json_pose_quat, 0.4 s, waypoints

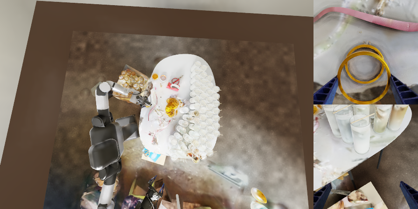R 348 -505 226, 71 42 -56, 52 -86 2, 103. L 373 298 59, 29 -23 -93, -63 -78 0, 77. Camera 469 153 1167, 2 9 -100, 97 -23 0
{"right": {"position": [0.348, -0.505, 0.226], "rotation": [0.117, -0.850, -0.241, -0.453], "gripper": 0.103}, "left": {"position": [0.373, 0.298, 0.059], "rotation": [0.063, 0.925, -0.329, 0.177], "gripper": 0.077}}

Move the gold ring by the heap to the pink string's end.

{"left": {"position": [0.374, 0.178, 0.056], "rotation": [0.079, 0.863, -0.471, 0.162], "gripper": 0.064}}
